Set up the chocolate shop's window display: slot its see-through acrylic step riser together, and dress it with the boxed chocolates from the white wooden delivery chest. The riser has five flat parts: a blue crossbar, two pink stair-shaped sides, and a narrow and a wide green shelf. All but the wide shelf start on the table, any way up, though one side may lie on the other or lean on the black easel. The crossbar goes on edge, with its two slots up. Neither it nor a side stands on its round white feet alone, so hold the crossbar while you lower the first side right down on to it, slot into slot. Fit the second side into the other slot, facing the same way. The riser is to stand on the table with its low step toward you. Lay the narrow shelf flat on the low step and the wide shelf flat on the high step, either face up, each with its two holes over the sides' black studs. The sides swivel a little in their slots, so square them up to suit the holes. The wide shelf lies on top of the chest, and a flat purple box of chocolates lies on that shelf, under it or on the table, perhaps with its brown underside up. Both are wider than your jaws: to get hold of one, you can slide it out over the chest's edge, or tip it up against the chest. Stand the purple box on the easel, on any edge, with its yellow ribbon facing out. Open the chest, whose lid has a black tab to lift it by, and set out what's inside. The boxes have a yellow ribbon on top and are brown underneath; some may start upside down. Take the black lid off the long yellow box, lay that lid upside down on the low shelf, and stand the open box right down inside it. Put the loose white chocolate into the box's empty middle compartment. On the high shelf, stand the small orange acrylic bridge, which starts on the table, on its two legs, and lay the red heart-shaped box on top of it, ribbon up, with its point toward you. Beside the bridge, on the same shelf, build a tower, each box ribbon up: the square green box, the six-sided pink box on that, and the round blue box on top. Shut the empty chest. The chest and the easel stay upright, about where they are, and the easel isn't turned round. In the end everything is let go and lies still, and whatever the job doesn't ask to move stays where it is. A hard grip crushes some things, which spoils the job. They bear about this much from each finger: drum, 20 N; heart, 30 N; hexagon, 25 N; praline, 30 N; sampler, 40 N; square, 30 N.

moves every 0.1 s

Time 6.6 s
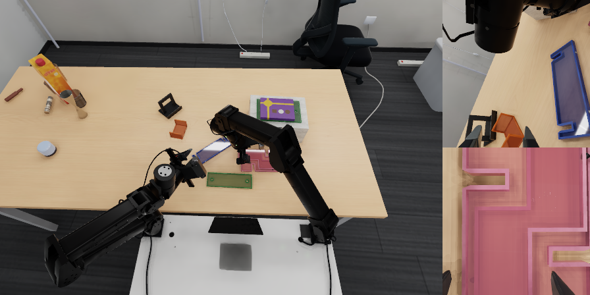C559 R526725375543590497497498400071 L470691360542526587538583458028

R502504503
R502502503
R500499503
R500499503
R500499503
R500499503
R500499503
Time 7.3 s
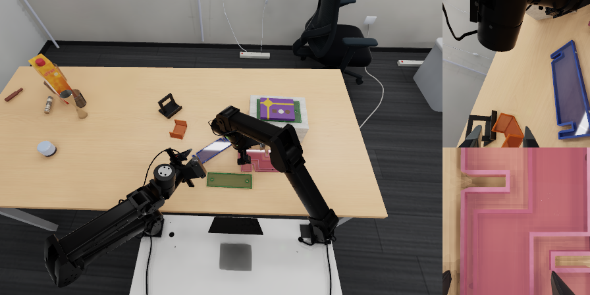C559 R527725375543590497497498400071 L470691360542526587538583458028

R500500502
hold
hold
hold
R500500501500500500460 L506501499502503503500
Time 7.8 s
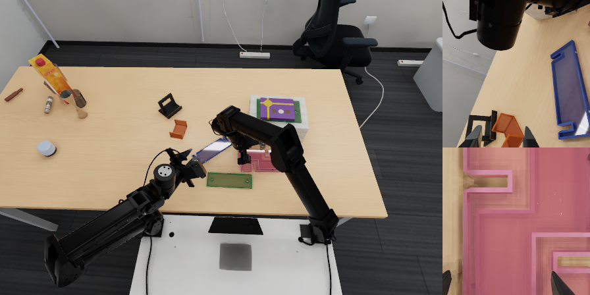C559 R527725375542591497497498400064 L470691360542526587537583458028

R500500501500500500460 L511502498505506507500
R500500500500500500460 L516503496507510511500
R500500500500500500460 L518505495508512514500
R499496500500500500460 L520506494509513514500
R500491500500500500460 L520506494509513514500
